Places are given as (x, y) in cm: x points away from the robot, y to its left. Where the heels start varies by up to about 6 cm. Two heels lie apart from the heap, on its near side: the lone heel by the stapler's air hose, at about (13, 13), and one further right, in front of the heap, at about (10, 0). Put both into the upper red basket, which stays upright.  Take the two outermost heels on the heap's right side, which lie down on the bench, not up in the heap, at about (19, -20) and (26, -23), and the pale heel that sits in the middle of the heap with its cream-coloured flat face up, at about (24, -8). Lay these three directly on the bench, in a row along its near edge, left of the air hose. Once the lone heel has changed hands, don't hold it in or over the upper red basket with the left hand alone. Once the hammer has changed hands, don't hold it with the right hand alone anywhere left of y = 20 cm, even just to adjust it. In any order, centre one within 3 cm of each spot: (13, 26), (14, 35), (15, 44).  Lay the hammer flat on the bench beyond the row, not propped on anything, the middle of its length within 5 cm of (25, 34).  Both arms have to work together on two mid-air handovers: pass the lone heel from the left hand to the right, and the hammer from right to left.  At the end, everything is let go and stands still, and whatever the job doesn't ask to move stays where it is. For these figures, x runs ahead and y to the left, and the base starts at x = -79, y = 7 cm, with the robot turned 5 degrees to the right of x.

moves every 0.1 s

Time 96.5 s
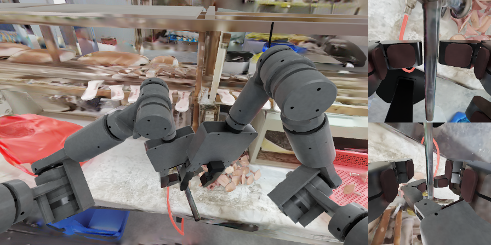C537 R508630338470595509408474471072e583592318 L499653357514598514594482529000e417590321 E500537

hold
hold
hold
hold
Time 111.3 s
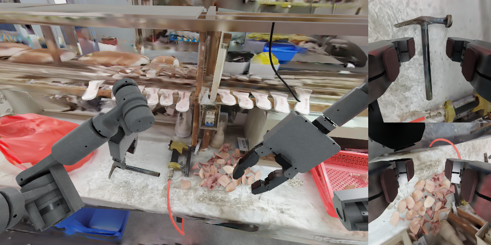C537 R553632342445583497423450539071e634607306 L433652386475593528533481592075e404598320 E500537

hold
hold
hold
hold
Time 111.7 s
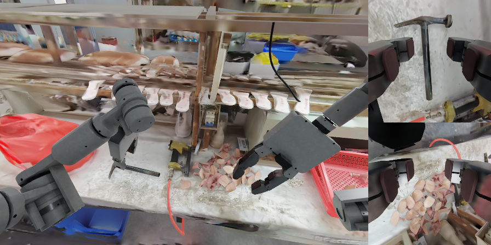C537 R553632342445583497423450539071e634607306 L433652386475593528533481592076e404598320 E500537

hold
hold
hold
hold
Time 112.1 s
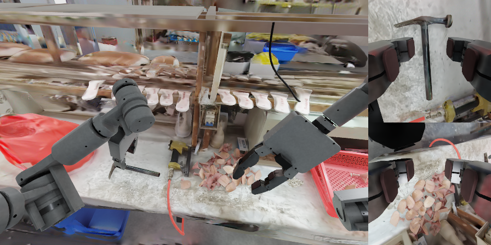C537 R553632342445583497423450539071e634607306 L433652386475593528533481592074e404598320 E500537

hold
hold
hold
hold
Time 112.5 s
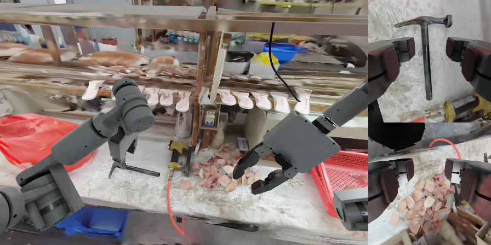C537 R553632342445583497423450539071e634607306 L433652386475593528533481592075e404598320 E500537

hold
hold
hold
hold
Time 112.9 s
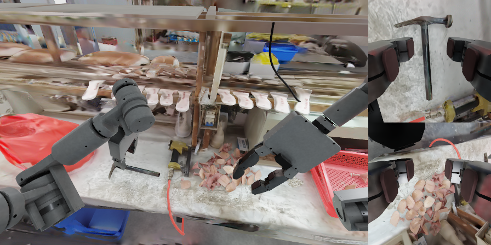C537 R553632342445583497423450539071e634607306 L433652386475593528533481592076e404598320 E500537

hold
hold
hold
hold
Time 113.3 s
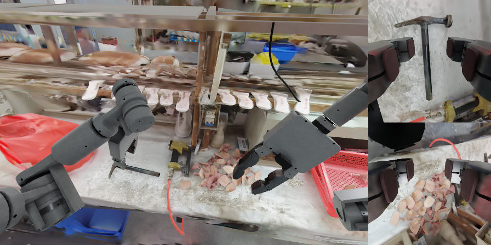C537 R553632342445583497423450539071e634607306 L433652386475593528533481592075e404598320 E500537

hold
hold
hold
hold
